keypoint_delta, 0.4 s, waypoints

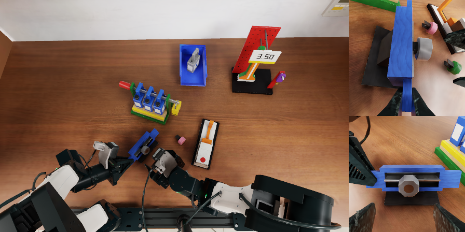R -75 716 131, -71 40 58, 63 0 78, 62. L -165 741 129, 74 50 44, 67 -50 -56, 8. Camera 790, -1 93 37, 100 1 0

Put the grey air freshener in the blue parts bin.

R493501506512502513492502487 L500502500495508501505500491
